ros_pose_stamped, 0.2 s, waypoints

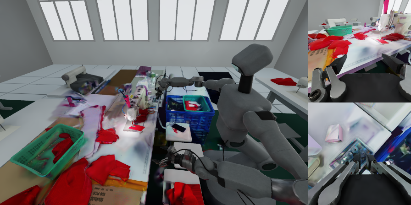R 613 -574 16, 28 -32 -91, -76 -65 0, 18. L 543 277 110, 86 -40 -32, -42 -91 0, 100. Camera 491 794 815, 10 -84 -53, -99 -11 -1
right_pose: {position: {x: 0.6131, y: -0.5744, z: 0.0161}, orientation: {x: 0.887, y: -0.407, z: 0.197, w: 0.089}}
right_gripper: {position: 0.0178}
left_pose: {position: {x: 0.5430, y: 0.2774, z: 0.1102}, orientation: {x: 0.792, y: -0.175, z: 0.571, w: 0.127}}
left_gripper: {position: 0.1002}

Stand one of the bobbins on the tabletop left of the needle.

right_pose: {position: {x: 0.6122, y: -0.5752, z: 0.0152}, orientation: {x: 0.887, y: -0.408, z: 0.198, w: 0.088}}
right_gripper: {position: 0.0032}
left_gripper: {position: 0.1004}
